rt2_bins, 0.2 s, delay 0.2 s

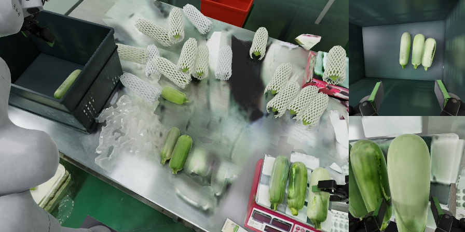R 522 -450 157, -2 33 -94, 4 -94 -33, 79. L 533 715 444, 25 22 -94, 10 -97 -20, 88. Camera 160 -5 1032, 43 20 -88, 42 -91 0

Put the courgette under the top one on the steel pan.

0 123 129 156 118 127 128 27 128 128 128 128 128 128 0
